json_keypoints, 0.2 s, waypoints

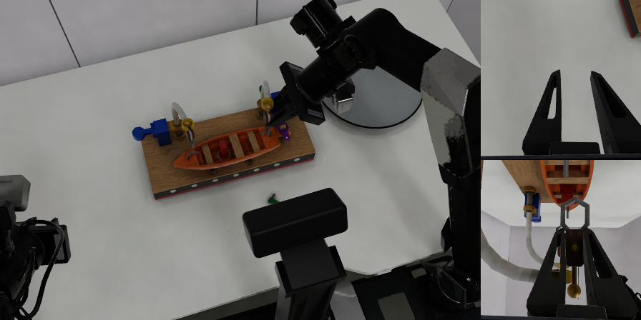R 321 -78 152, 1 68 -73, -100 1 0, 17. L 224 303 185, 69 -17 -71, -23 -97 0, 29. Camera -105 101 902, 43 -13 -89, -28 -96 0
{"right": {"points": [319.8, -159.6, 240.2, 339.1, -78.2, 152.3, 302.3, -77.9, 152.2]}, "left": {"points": [141.7, 322.5, 270.0, 218.2, 279.0, 184.9, 229.6, 326.2, 184.9]}}

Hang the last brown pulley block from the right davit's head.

{"right": {"points": [327.2, -163.2, 239.7, 338.3, -81.3, 152.1, 318.3, -81.1, 152.1]}, "left": {"points": [141.6, 322.6, 269.8, 218.2, 278.9, 184.8, 229.6, 326.4, 184.8]}}
